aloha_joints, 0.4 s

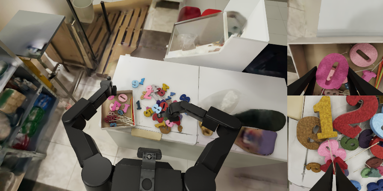R joints -74 36 93 -93 -65 44 73, 399 -148 72, -1 0 -100, 97 23 -1, 4. L joints 65 -39 -73 71 76 39 -78, 550 302 71, 7 0 -100, 15 -99 1, 54. Camera 6 22 1140, 46 3 -89, 8 -100 1
[1.133, -0.675, -1.274, 1.231, 1.334, 0.680, -1.370, 0.54, -1.285, 0.629, 1.625, -1.618, -1.127, 0.769, 1.281, 0.04]

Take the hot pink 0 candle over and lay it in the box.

[1.099, -0.656, -1.273, 1.191, 1.340, 0.655, -1.324, 0.48, -1.259, 0.614, 1.634, -1.592, -1.073, 0.772, 1.244, 0.04]
